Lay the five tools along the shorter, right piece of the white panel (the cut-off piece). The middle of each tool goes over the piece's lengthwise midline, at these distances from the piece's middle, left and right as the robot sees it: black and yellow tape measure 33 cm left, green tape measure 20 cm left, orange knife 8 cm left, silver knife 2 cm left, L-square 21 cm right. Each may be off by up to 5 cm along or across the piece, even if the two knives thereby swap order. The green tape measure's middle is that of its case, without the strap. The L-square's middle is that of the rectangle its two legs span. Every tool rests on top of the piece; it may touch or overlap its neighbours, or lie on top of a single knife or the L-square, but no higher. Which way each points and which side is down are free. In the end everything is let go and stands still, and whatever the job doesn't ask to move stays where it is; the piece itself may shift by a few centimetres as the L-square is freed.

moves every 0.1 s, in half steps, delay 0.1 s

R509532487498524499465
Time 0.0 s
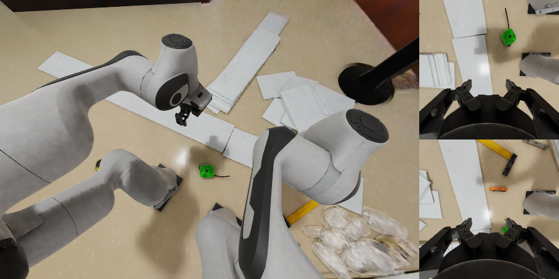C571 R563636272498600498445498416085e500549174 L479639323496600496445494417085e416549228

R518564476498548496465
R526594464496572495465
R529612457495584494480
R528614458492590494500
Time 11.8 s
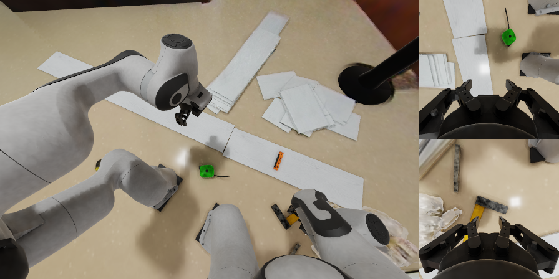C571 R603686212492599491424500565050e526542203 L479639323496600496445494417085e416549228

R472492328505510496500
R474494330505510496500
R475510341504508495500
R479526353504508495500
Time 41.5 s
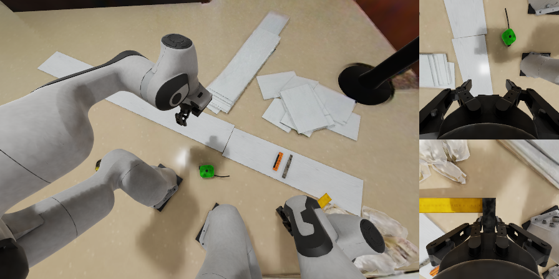C571 R593681213492599489413487452030e514542198 L479639323496600496445494417085e416549228

R610520627504554481490
R607528618501560488490
R606530612500564493490
R606530612500564497490
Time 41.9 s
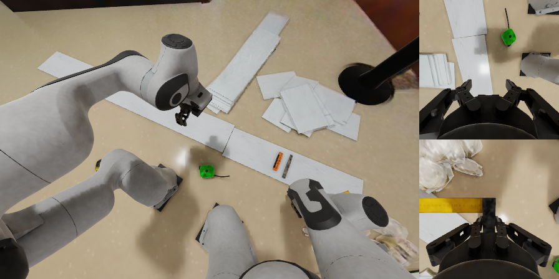C571 R607681231500600493403498475030e524542204 L479639323496600496445494417085e416549228

R607528611500564497490
R608528614498566499490
R605528617499566502490
R602538614498562503490
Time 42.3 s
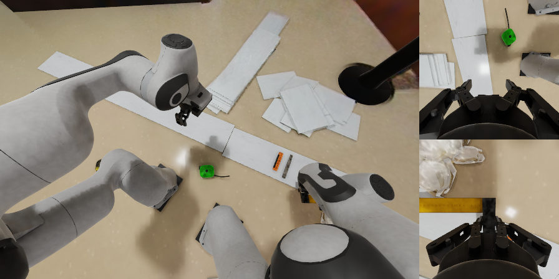C571 R620683246500600494400500507030e539545213 L479639323496600496445494417085e416549228

R601546613498556503490
R586562593499542502490
R570572574497528500490
R549574545497518500490
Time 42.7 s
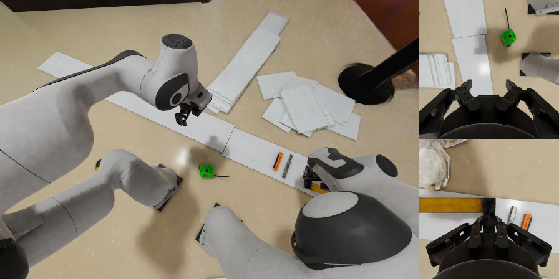C571 R632688261498600495405499531030e553551221 L479639323496600496445494417085e416549228

R533570526497510500490
R525556516498508499490
R521546513500506497490
R517534510501506496490
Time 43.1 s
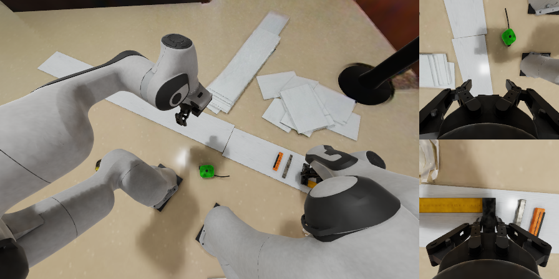C571 R635698264495600493406498535030e561557227 L479639323496600496445494417085e416549228

R517528510501504496490
R516522509501504496490
R516520509501504496490
R516516509501504496490
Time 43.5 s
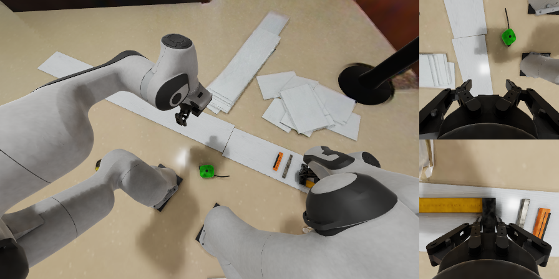C571 R635701264495600493406498535030e563559228 L479639323496600496445494417085e416549228

R516512509501504496490
R516510509501504496490
R516508509501504496490
R514508508
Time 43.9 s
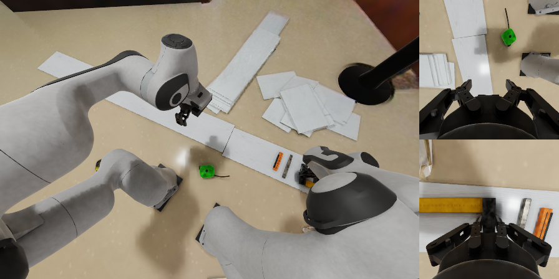C571 R635702265495600494407498536030e563559228 L479639323496600496445494417085e416549228

R511508505
R506506502
hold
hold
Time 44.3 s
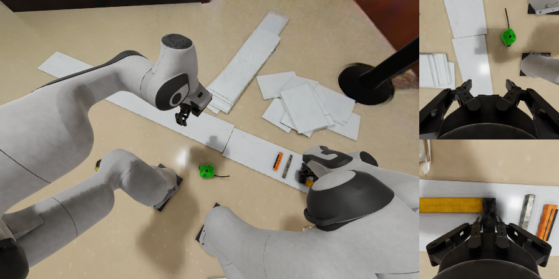C571 R637703266496600494407499537030e565560229 L479639323496600496445494417085e416549228

R501496496
R500496497
R500496497
R498496499
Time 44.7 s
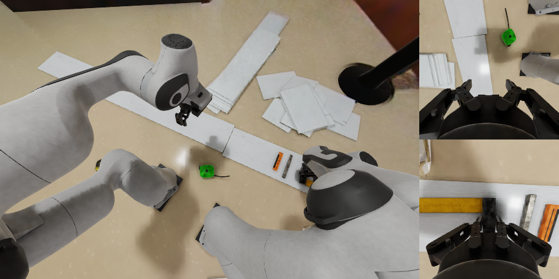C571 R637704266497600494407499537030e565561229 L479639323496600496445494417085e416549228

R498496499
R498496499
R498496499
R498496499
R498496499500500500525 L507524473503492502500
R498496499500500500525 L515548449504484505500
R497462498500500500525 L525580414509472509500
R498430496500500500519 L537600391515462511500
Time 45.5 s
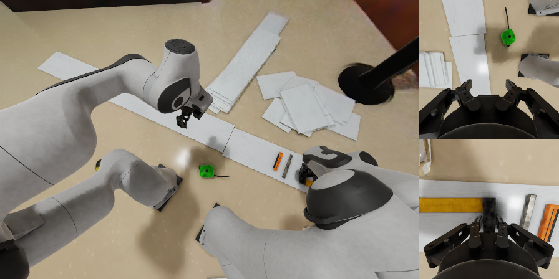C571 R637703266497600494407499537043e564560229 L479642319493600495449492415085e416549228

R495386479503500500506 L540608378519454511500
R492352460506500499500 L537610376521450513500
R488348422508498499500 L533608378519448514500
R481356390511498498500 L532606382519448514500
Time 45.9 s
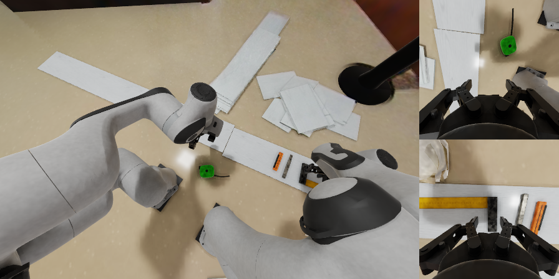C571 R640688265499600495407501538055e557555224 L485659302484599498470493405085e417550224

R478392375509498501500 L535608384515450513500
R476424373508498503500 L541612384511452515500
R474462414504498505500 L543612387505460514500
R476490455504496505500 L546610390500468510500
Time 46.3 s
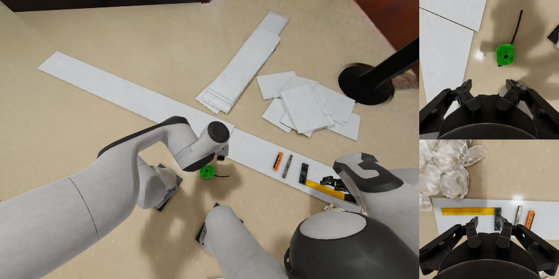C571 R641670248502600499408502538055e545546214 L488673285476597503494501400085e420550224

R478506486502496507500 L542594405495480506500
R481514499502496507500 L539578417492488501500
R484512501501496506500 L534550440491492499500
R486512502502496504500 L530528460492494497500
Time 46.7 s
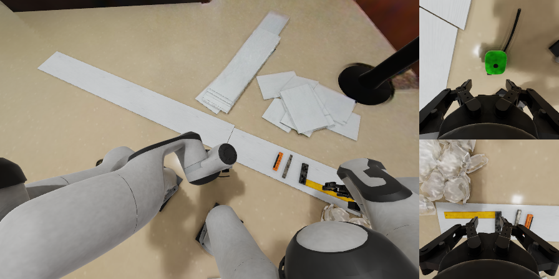C571 R640668244502600499408502539055e542545212 L491686274471596502503503400085e430546231

R489510502 L526512474495496496500
R493506500 L524506481498496496500
R498504499 L522504484
L522504484
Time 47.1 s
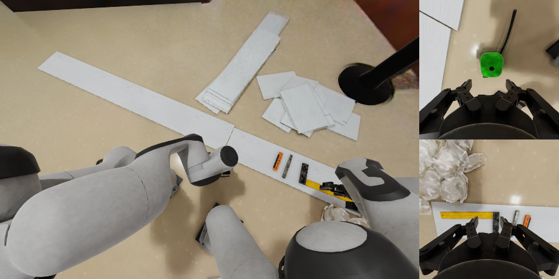C571 R638669245500600500407500537055e542545212 L492688271471596500505502400085e433544235

R502500497 L518504486
L512504487
L506504492
L502504497
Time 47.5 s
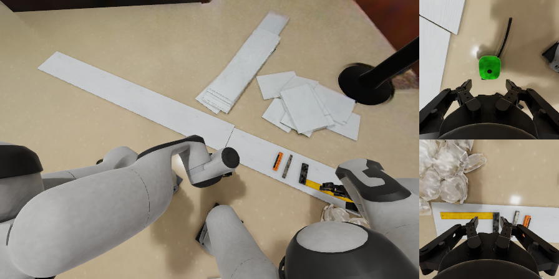C571 R638669244500600500407500537055e542545212 L494688270472596500506501400085e434544235

hold
hold
hold
L499498504
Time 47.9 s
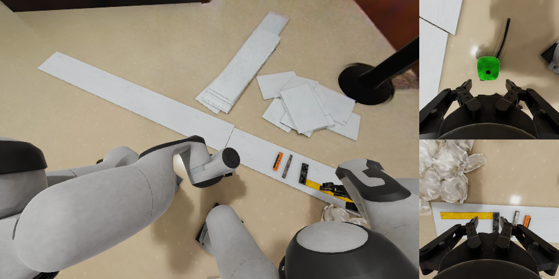C571 R638669244500600500407500537055e542545212 L494688269472596499506500400085e435544237

L499498504
L499498504
L499498504
L499498504
L499498504
L505520504500502500500
L511544505
L509562504
L502574501498504503500
L496572495494504505500
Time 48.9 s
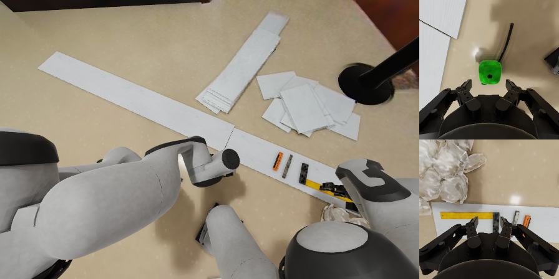C571 R638669244500600500407500537055e542545212 L496692271474597501506503400085e440543240

L497564490494502505500
L499550492495502504500
L501540491
L502528494
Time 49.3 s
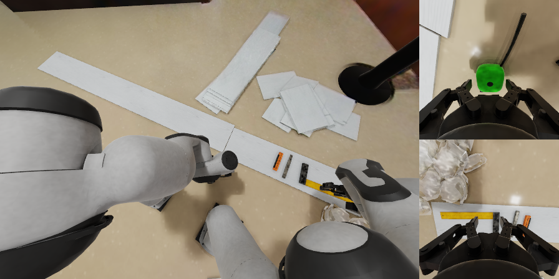C571 R638669244500600500407500537055e542545212 L496701270473596500505502400085e450543253

L502522497
L501514498
L501510498
L500506500
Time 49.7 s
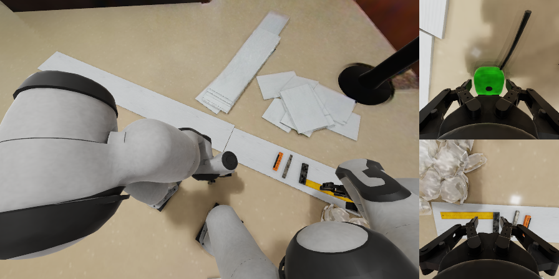C571 R638669244500600500407500537055e542545212 L496703270473596499506501400085e454544259

L500504500
L499504502
L497504500
L497504500
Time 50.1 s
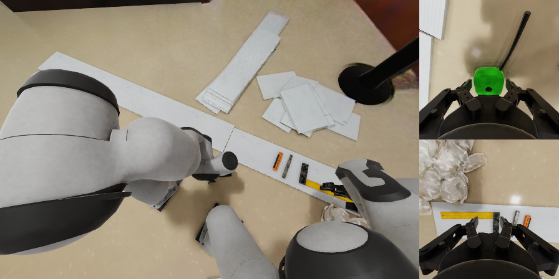C571 R638669244500600500407500537055e542545212 L496704270473596499505501400085e454544260

L498504499
hold
hold
hold
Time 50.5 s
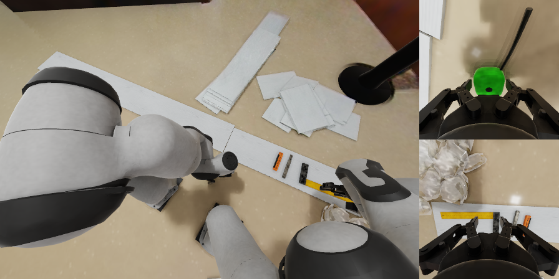C571 R638669244500600500407500537055e542545212 L496704270472596499504500400085e455544261

hold
hold
hold
L499498502500500500460
L499500502500500500460
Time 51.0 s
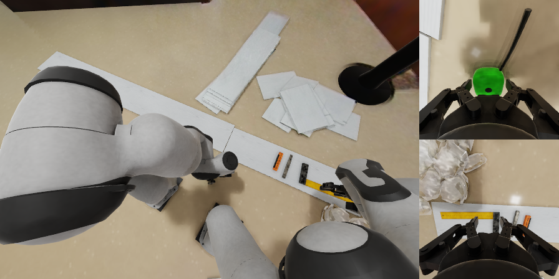C571 R638669244500600500407500537055e542545212 L496704270472596499504500400084e455544262

L499498502500500500460
L499498502500500500460
L499484502500500500460
L500466503500500500460
